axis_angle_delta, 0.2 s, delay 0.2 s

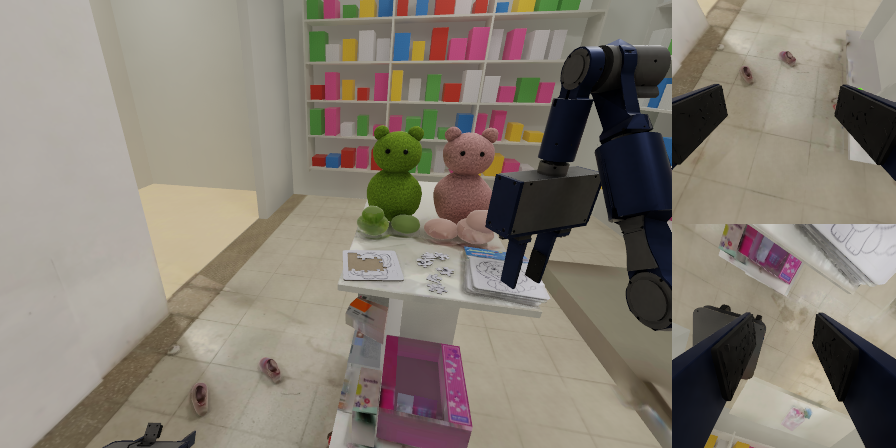R 552 -304 114, 1 0 -100, 30 -95 0, 43. L 579 379 -350, 75 -1 -66, -1 -100 0, 86. Base. Camera 107 2 404, 91 0 -41, 0 -100 0

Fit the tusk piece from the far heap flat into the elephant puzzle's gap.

right position: 0.0 0.0 0.0; gripper: 4.3
left position: 0.0 0.0 0.0; rotation: 0.92 -0.33 -0.22 0.1
base: 2.0 -0.1 0.7
